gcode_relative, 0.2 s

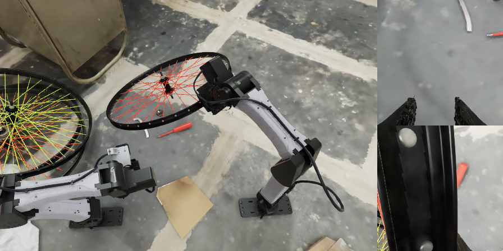R 328 -106 277, 44 29 -85, -68 -51 -52, 23. L 153 183 157, 67 13 -73, 20 -98 1, 35. Camera -158 -33 959, 50 -2 -87, -6 -100 -2

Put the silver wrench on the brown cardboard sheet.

T1 G91 G1 X4.3 Y3.5 Z11.6 A0.9 B-1.0 C0.0 S17.1
T2 G91 G1 X0.9 Y-4.1 Z-3.7 A0.3 B-0.4 C0.5 S34.2
